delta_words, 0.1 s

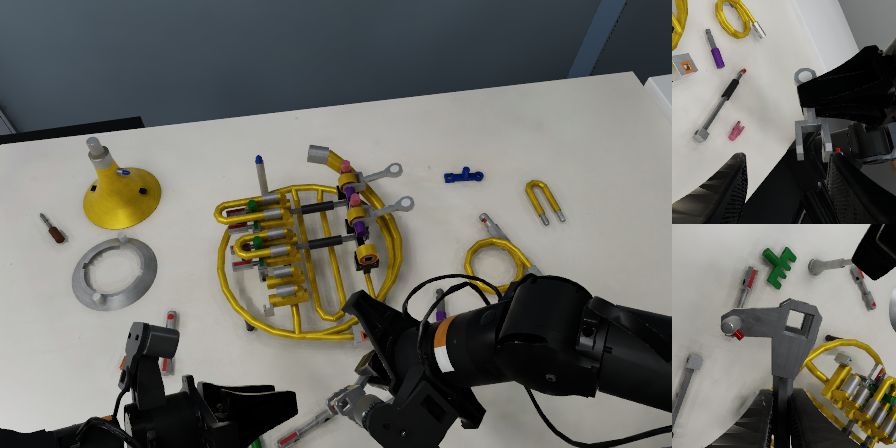R 37 543 184, -48 86 19, -70 -50 51, 10. L -61 533 150, 87 35 34, 47 -81 -36, 45. Camera 736, 0 83 55, 100 0 0

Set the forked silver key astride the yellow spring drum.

R right 0 close 10 L right 28 down 2 near 14 tipnear 7 cw 4 tipright 3 close 1
